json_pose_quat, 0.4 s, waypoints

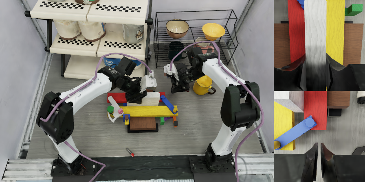R 324 -151 126, -1 71 -71, 100 1 0, 5. L 273 5 140, 1 -67 -75, -100 -1 0, 28. Camera -193 21 953, 53 0 -85, -2 -100 -1
{"right": {"position": [0.324, -0.151, 0.126], "rotation": [0.273, -0.649, -0.658, -0.267], "gripper": 0.005}, "left": {"position": [0.273, 0.005, 0.140], "rotation": [0.251, 0.665, -0.656, 0.254], "gripper": 0.028}}

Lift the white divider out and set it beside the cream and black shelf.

{"left": {"position": [0.273, 0.004, 0.172], "rotation": [0.266, 0.657, -0.651, 0.273], "gripper": 0.000}}
